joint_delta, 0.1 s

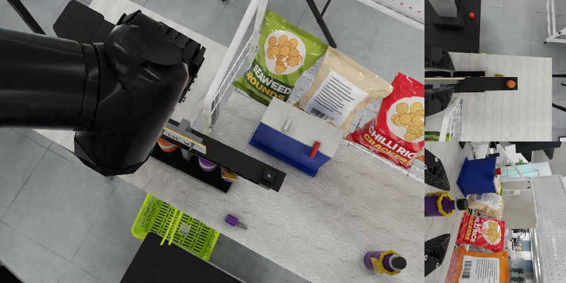R joints -38 -81 120 -87 -63 -79 1, 324 -361 144, 83 54 -11, 54 -84 -3, 72. L joints 18 156 38 -124 -106 -55 52, 364 231 347, 0 25 -97, 100 1 0, 24. Camera 208 27 975, 23 12 -96, 46 -89 0

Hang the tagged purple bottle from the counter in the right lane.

R589582474553633414248502 L500500500500500500500501
